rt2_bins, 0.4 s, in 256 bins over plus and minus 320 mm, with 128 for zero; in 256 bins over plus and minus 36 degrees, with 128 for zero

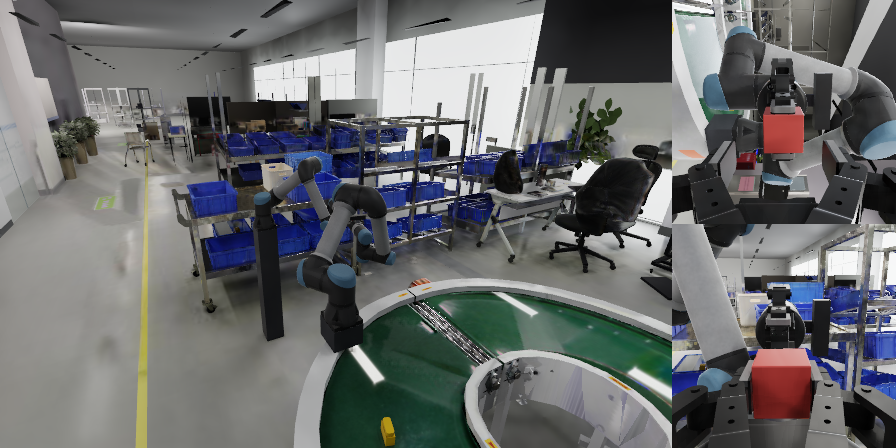R 372 5 342, 20 98 0, 98 -20 0, 33. L 381 68 339, -19 -98 0, 0 0 100, 61. Camera -584 -1697 1084, 42 83 -37, 89 -45 0

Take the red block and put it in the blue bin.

0 128 128 128 128 128 128 255 127 123 129 129 128 128 72
